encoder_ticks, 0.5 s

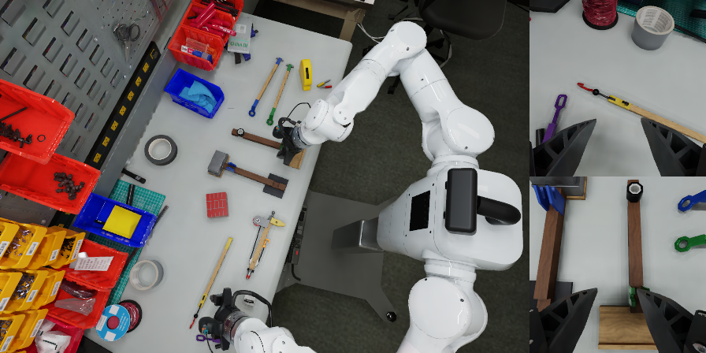R joints 1 -32 4 -122 162 22 -86, 430 -172 68, 35 -4 -93, -12 -99 -1, 43. L joints 53 -21 -65 -105 -136 52 67, 518 358 81, 54 2 -84, 21 -97 11, 49. Camera 406 179 966, 6 -26 -96, -98 -22 0
2058,1688,2099,664,3886,2293,1068,43,2648,1811,1306,856,504,2640,2805,49

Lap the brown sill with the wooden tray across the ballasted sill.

2121,1691,2030,664,3895,2285,1098,42,2604,1884,1348,932,381,2673,2833,48
